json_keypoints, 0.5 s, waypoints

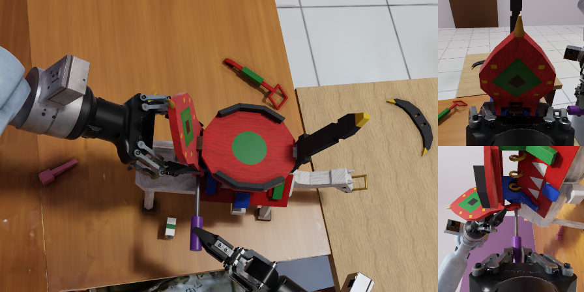R 416 133 179, 62 78 0, -1 0 -100, 16. L 535 133 203, -8 -86 -51, -100 10 -1, 69. Camera 294 213 872, 34 -16 -93, -6 -99 14
{"right": {"points": [341.4, 38.9, 179.0, 416.4, 132.6, 196.7, 416.1, 132.7, 160.8]}, "left": {"points": [544.4, 236.0, 264.0, 491.0, 137.4, 202.4, 579.6, 128.9, 203.4]}}

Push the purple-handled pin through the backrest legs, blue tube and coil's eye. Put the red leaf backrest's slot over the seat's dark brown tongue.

{"right": {"points": [354.3, 36.2, 178.9, 429.7, 129.6, 188.5, 429.6, 129.6, 168.5]}, "left": {"points": [544.0, 236.1, 264.0, 490.4, 137.5, 202.3, 579.3, 129.0, 203.4]}}
